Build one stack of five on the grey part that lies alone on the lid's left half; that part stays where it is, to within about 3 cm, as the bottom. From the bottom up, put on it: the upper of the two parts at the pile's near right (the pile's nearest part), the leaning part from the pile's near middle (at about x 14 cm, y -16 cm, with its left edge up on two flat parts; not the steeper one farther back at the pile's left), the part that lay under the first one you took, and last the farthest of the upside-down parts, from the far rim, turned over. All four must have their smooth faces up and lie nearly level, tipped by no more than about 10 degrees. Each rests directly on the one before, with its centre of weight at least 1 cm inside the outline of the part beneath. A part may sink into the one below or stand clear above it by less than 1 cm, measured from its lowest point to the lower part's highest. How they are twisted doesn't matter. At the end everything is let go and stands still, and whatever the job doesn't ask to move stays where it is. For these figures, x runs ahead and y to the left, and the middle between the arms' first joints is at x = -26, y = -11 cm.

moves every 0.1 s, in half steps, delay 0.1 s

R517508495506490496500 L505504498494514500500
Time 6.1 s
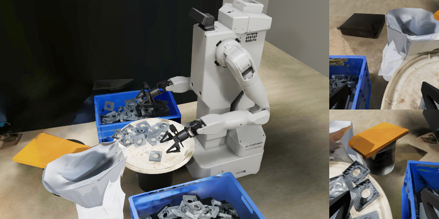C535 R456792697413537467466503594089e607779747 L499793579414538466464501593089e646778639

R533516491513480492500 L509504499487530500500
R543522492517476489500 L518508492481536500500
R541520498519476490500 L521512488481534500500
R541518493518476492500 L518514498484536498500
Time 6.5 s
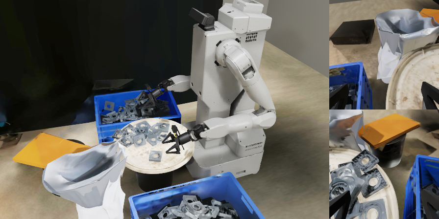C535 R461795694419543460456500590089e608777753 L500793578409535478479507597089e651776630

R541518491518476492500 L515512499484536498500
R543518494519476490500 L515510495482534498500
R540518495519476490500 L515510493481534500500
R540516495516476491500 L517510495483536500500
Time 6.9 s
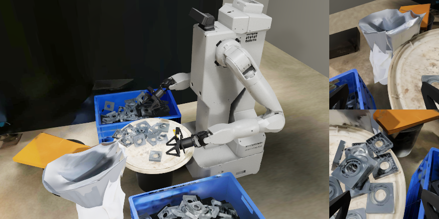C535 R471800691432555452440494579089e605774766 L504795578406533500507520598089e659771611

R541518493516476491500 L517512495482536498500
R541520493518474492500 L517512493482534498500
R538518494518474492500 L515510493481534500500
R536518496518476492500 L517512493483534500500
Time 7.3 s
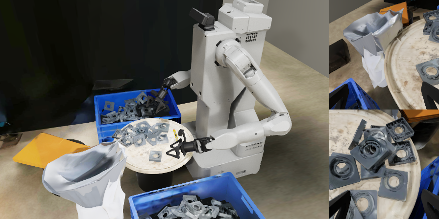C535 R479803689443563447428492568089e601771776 L506796577407533517527530592089e661765597

R536518496518476492500 L517512493483536500500
R535518491515476493500 L515510493481536500500
R530516494517476493500 L513510492481534500500
R527520495517476493500 L513508492481534500500
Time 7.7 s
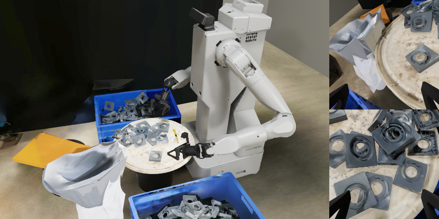C535 R489809686460574446415492552089e592768788 L511799577415536538551541576089e661759583

R525522494515476493500 L513508494481534500500
R522524497517476493500 L513508494481536500500
R522528497518476492500 L512510496483536500500
R514526496515478495500 L511508493485532501500
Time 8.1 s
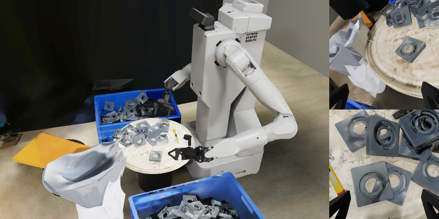C535 R498814684476582448407494535089e582765794 L514800575426541553567549556089e658753571

R503522499513482498500 L509506493485526499500
R502518501511486498500 L508506496487522500500
R497508503507492498500 L503504499494512500500
R492506504506494500500 L503504499496510501500
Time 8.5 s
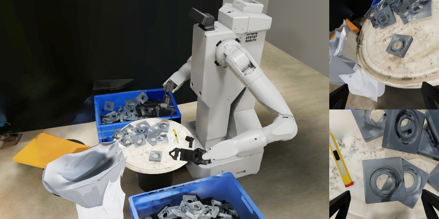C535 R501819682485586452403496523089e572765797 L516801574436546561575554539089e654749564

R499510502507492498500 L504504501494512500500
R500512500507492498500e484504497 L504506501494512498500
R495510502506494500500e489504494 L503502497494512500500
R497510501504494499500 L501502496494512500500
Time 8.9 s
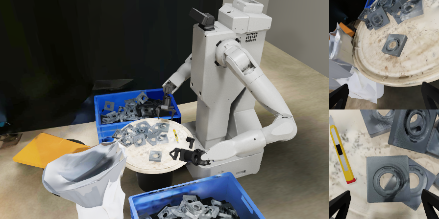C535 R503821682490588454402498517089e568765797 L517802574440547564577554532089e653748562

R501510498505492498500 L504504499494512500500
R496506501504496499500 L502504501496506501500
R487498506
R490496505
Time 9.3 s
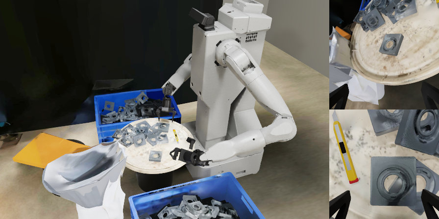C535 R504824681494589456401500513089e565765796 L518802574444549567579556525089e651747559

R494498504
R494498504
R494498504
R494498504
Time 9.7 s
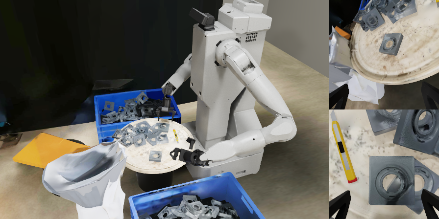C535 R503824682494590456401499513089e565765796 L518802574444550566579556525089e651747559

R495500502
hold
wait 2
R493518495503502499500
R487538489504506499500
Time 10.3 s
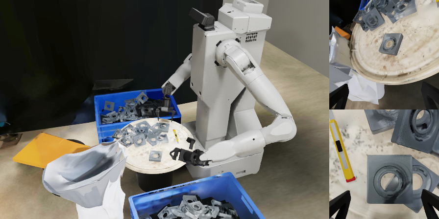C535 R503824682493590457401499514089e565766796 L518802574444550566579556525089e651747559

R486542486504506499500
R494534481
R497526484
R496520486
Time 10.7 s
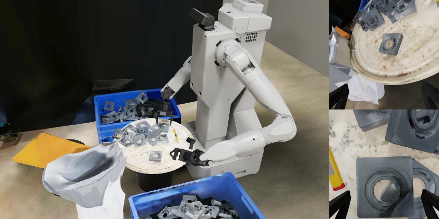C535 R501831681492591460401498517089e564768792 L518802574444550566579556525089e651747559

R499516491e516516478
R501510492e518514479
R505506491499500497465
R508506496499500497465
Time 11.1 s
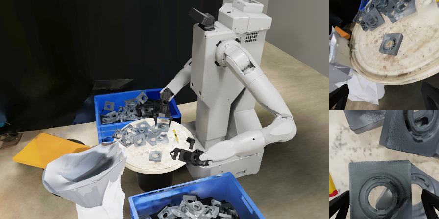C535 R499833679491591460402498517083e566771789 L518802574444550566579556525089e651747559

R504504499500500500479
R504504499501500498479
R506504500501500498479
R504496501
R504488501
R504476499
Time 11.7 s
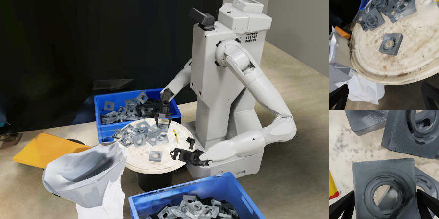C535 R499833678491591460402498517076e566771788 L518802574444550566579556525089e651747559

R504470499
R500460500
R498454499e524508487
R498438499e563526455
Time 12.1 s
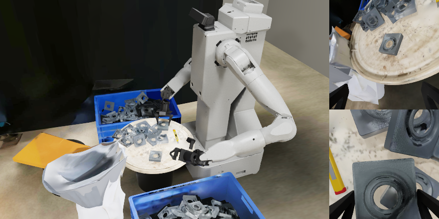C535 R499828679492592461401498516076e567771788 L518802574444550566579556525089e651747559

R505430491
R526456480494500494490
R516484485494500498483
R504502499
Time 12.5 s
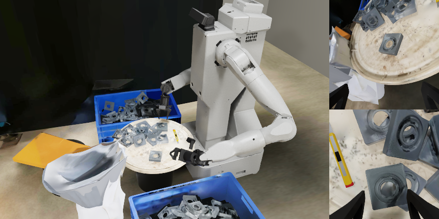C535 R500817678492591459401499516052e577776780 L518802574444550566579556525089e651747559

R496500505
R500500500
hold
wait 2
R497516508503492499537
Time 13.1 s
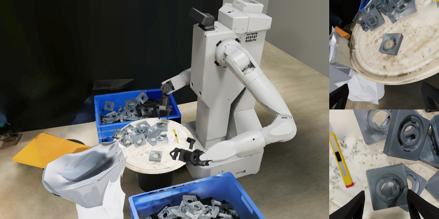C535 R500817678492591460401498517053e577775780 L518802574444550566579556525089e651747559

R497528514505486498537
R493530519507486498523e492502499
R492514512504492499505e510508483
R495512502500496500500
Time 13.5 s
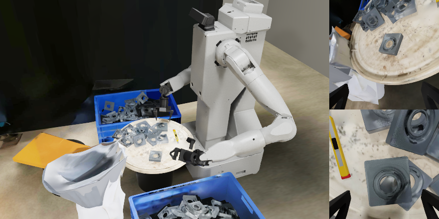C535 R500822681496593462400499509089e575775782 L518802574444550566579556525089e651747559

R503514499499494497500
R505516504501492496500
R500514506503494499500e513508481
R498512506503494499500e518512473
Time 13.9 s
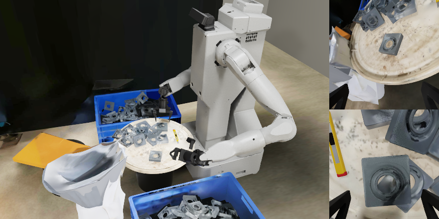C535 R499824682498593463400500505089e576776780 L518802574444550566579556525089e651747559

R498512499501496498500
R508512496501494496500
R499506502
R496500501e511504487
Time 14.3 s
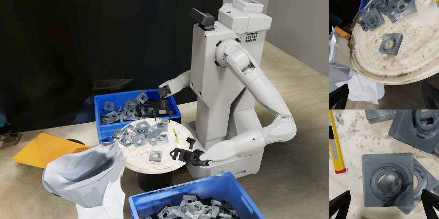C535 R499827683500594465400501501089e577777777 L518802574444550566579556525089e651747559

R496498499e514506486
R499498496
R506500496
R503500497
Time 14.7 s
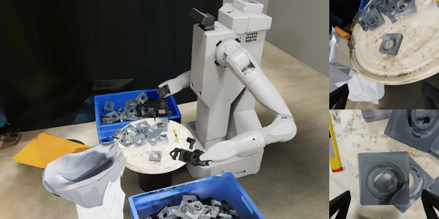C535 R498827684500594465400500501089e578778775 L518802574444550566579556525089e651747559

hold
hold
R501510492498500499500
R502524484497500497500
R502528484
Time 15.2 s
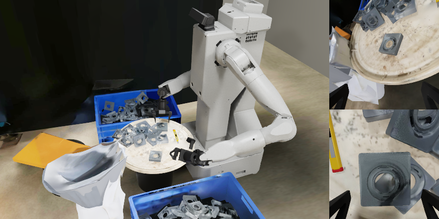C535 R498828683500594465400501500089e578778775 L518802574444550566579556525089e651747559

R502524484e520514461
R496518488e523514459
R498518487
R506516489
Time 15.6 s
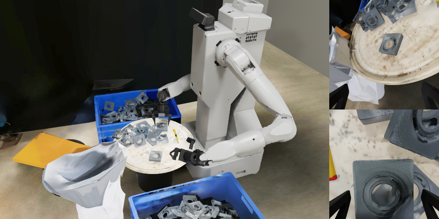C535 R498832680501593464400501500089e581780769 L518802574444550566579556525089e651747559

R501514498
R499506497500500500465e510504483
R498502499500500500465e510504484
R501500496500500500478
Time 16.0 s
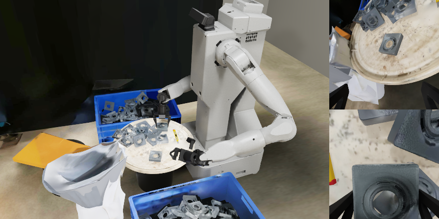C535 R498835680501593464400501500076e582781767 L518802574444550566579556525089e651747559

R503500499500500500480
R502500501500500500480
R502502501500500500480
R502494501
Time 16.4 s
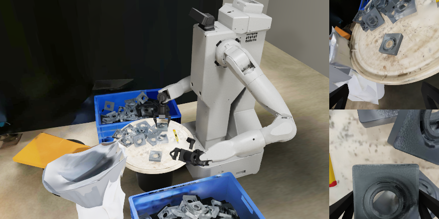C535 R498835679501593463400502500075e583781766 L518802574444550566579556525089e651747559

R500484500
R499476502
R497468501e507504487
R497460501e507504486
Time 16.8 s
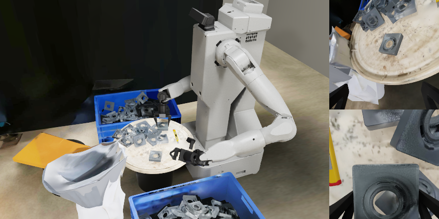C535 R499832679502593464400502499075e583781766 L518802574444550566579556525089e651747559

R497454497
R503438492
R499426497
R494450500e489502500
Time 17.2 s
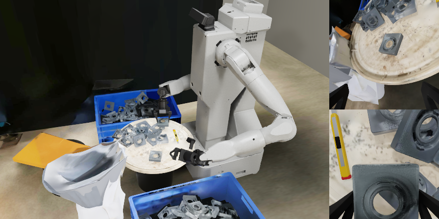C535 R500824679503593463400503500075e584781765 L518802574444550566579556525089e651747559

R489480500e496504492
R496498499
hold
hold
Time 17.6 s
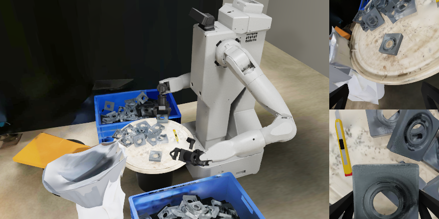C535 R498817680501593464400502500075e582781766 L518802574444550566579556525089e651747559

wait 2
R494500470500492500490
R490500439500482500490
R482496430499478502490
R470492434499480504490
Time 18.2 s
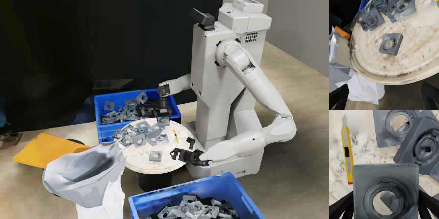C535 R500819672506593464400503492075e577783763 L518802574444550566579556525089e651747559

R475494434499480502490
R479496429499480502490
R479496427499480502490
R478496426499478502490
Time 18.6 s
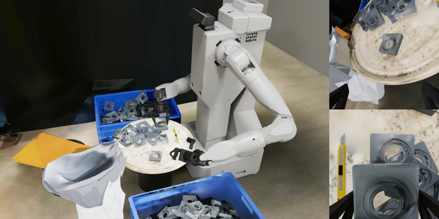C535 R497818659511593465403502477075e564786755 L518802574444550566579556525089e651747559

R479494429499478502490e419502465
R477492428499480502490e416498468
R474494431499480502490
R470496434501480504490
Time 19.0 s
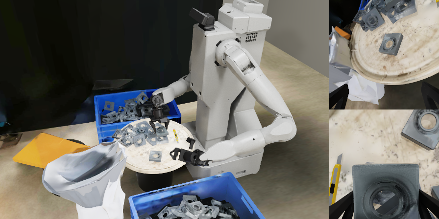C535 R495818644516593467408502462075e551786747 L518802574444550566579556525089e651747559

R481494427499478502490e424490456
R488494421498478499490e418486456
R477492432499480502490
R463496436501482504490
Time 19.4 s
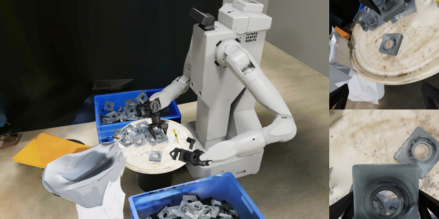C535 R494819630522593470415503448075e538785738 L518802574444550566579556525089e651747559

R477500428499480504490
R492500438497484501490e441480462
R493508442498484499490e440478466
R477520451502480501490
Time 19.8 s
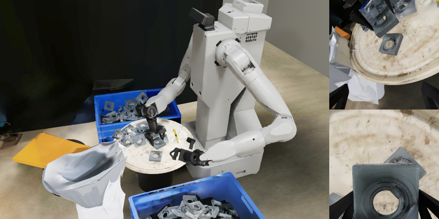C535 R493819617525593472423501437075e529782728 L518802574444550566579556525089e651747559

R465532462501486504490
R486536467499490502490
R506540483500494500490e487494489
R508544494e489494500
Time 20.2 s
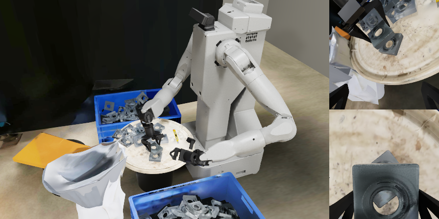C535 R488826611525593474428500430075e523780722 L518802574444550566579556525089e651747559

R496536505
R483526507
R489516502
R496510501
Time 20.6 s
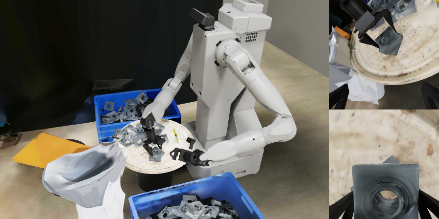C535 R489833611526593475429501430075e523779722 L518802574444550566579556525089e651747559

R497506501500500500516
R497502501500500500516
R498500499500500500514
hold
